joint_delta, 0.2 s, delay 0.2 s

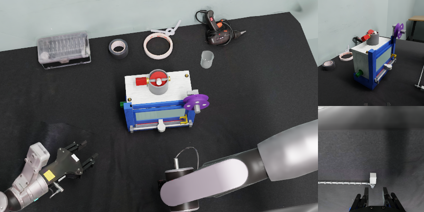R joints 86 16 -114 -109 -26 11 69, 327 -19 53, 27 0 -96, 3 100 1, 26. L joints -70 76 113 -100 -65 -24 -19, 438 204 115, 56 -77 -31, -81 -59 0, 35. Camera 88 58 1110, 41 -6 -91, -14 -99 0

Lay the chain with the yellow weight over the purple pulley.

R500496489509496499490499 L500500500500500500500501
